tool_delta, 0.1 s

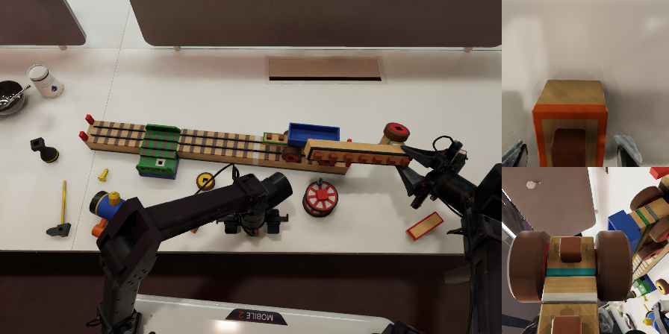R 316 634 331, -60 23 76, -17 90 -41, 31. L 1 857 238, 0 100 0, 100 0 -1, 60. Camera 878, 0 90 44, 100 0 0

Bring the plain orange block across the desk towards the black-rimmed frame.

R500500500500500500469 L500499469500500500523
